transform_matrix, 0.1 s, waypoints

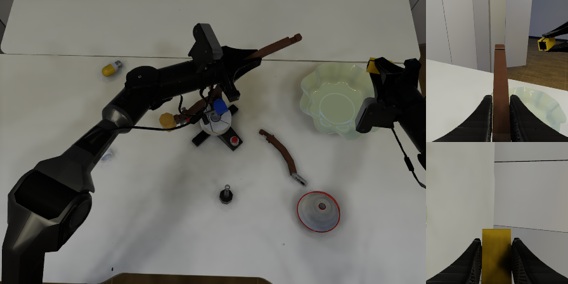R 536 -307 252, 91 30 -28, 28 6 96, 22. L 535 -58 260, 45 -88 -11, -89 -46 -1, 12. Camera 106 -16 863, 38 3 -93, 9 -100 0
right matrix: -0.300 0.281 0.912 0.536 0.953 0.055 0.297 -0.307 0.033 0.958 -0.284 0.252; gripper: 0.022
left matrix: 0.046 -0.890 0.454 0.535 -0.105 -0.456 -0.884 -0.058 0.993 -0.007 -0.114 0.260; gripper: 0.012

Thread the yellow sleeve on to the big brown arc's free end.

right matrix: -0.536 0.158 0.829 0.547 0.844 0.134 0.520 -0.253 -0.029 0.978 -0.205 0.267; gripper: 0.000
left matrix: 0.012 -0.952 0.306 0.521 -0.109 -0.305 -0.946 -0.066 0.994 -0.023 -0.108 0.262; gripper: 0.000
